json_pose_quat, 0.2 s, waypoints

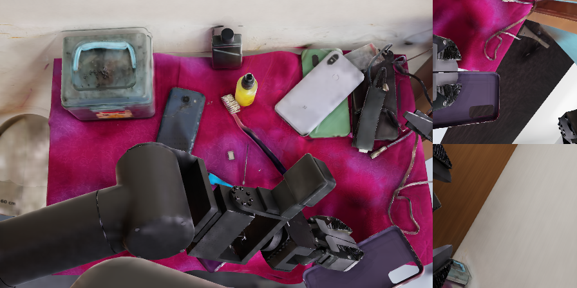R 352 -212 297, 40 88 25, 50 2 -86, 82. L 210 -185 109, -2 -79 -62, -81 -35 47, 2. Camera 157 7 912, 23 2 -97, 7 -100 0
{"right": {"position": [0.352, -0.212, 0.297], "rotation": [0.713, -0.612, -0.014, -0.341], "gripper": 0.082}, "left": {"position": [0.210, -0.185, 0.109], "rotation": [0.393, 0.797, -0.415, 0.194], "gripper": 0.002}}

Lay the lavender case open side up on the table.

{"right": {"position": [0.353, -0.212, 0.297]}, "left": {"position": [0.269, -0.127, 0.057], "rotation": [0.179, 0.778, -0.572, 0.190], "gripper": 0.000}}
